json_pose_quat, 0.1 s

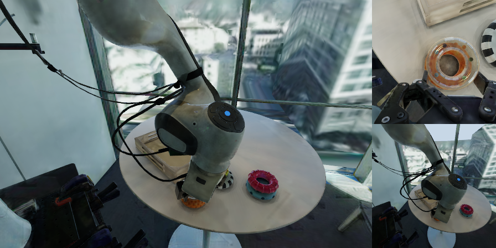R 475 -161 35, 11 32 -94, 95 -31 1, 79. Camera 207 -444 489, 55 69 -47, 78 -62 0
{"arm": {"position": [0.475, -0.161, 0.035], "rotation": [0.099, -0.796, -0.580, -0.143], "gripper": 0.079}}

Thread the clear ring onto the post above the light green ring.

{"arm": {"position": [0.471, -0.159, 0.091], "rotation": [0.103, -0.796, -0.580, -0.139], "gripper": 0.057}}
